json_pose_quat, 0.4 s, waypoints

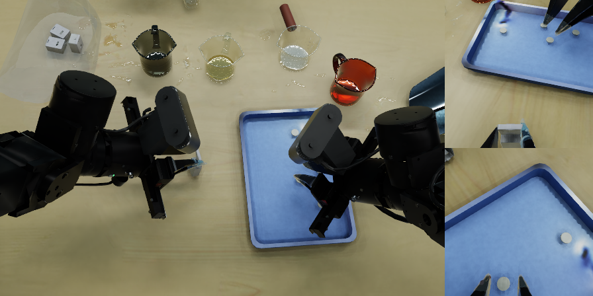R 257 -132 37, 38 57 -73, 82 -57 -1, 20. L 271 27 54, 21 -79 -57, -96 -28 2, 17. Camera 2 12 711, 40 -4 -92, 0 -100 4
{"right": {"position": [0.257, -0.132, 0.037], "rotation": [0.174, -0.823, -0.432, -0.325], "gripper": 0.020}, "left": {"position": [0.271, 0.027, 0.054], "rotation": [0.286, 0.712, -0.529, 0.362], "gripper": 0.017}}

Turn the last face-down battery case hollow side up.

{"right": {"rotation": [0.174, -0.824, -0.431, -0.323]}, "left": {"position": [0.288, 0.008, 0.064], "rotation": [0.289, 0.711, -0.406, 0.496], "gripper": 0.003}}
